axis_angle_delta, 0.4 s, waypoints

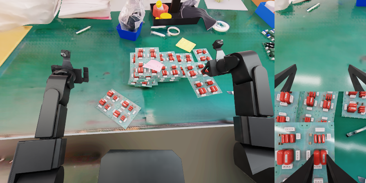R 595 -300 105, 47 14 -87, 23 -97 -3, 22. L 605 330 97, 83 13 -54, 5 -98 -17, 99. Base. Camera 216 26 557, 50 1 -86, 1 -100 0

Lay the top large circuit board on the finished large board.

right position: -8.2 5.0 0.0; rotation: -0.08 -0.06 0.99 10.5; gripper: 0.0
left position: 0.0 0.0 0.0; rotation: -0.54 0.74 -0.41 0.1
base: 0.0 0.0 0.0
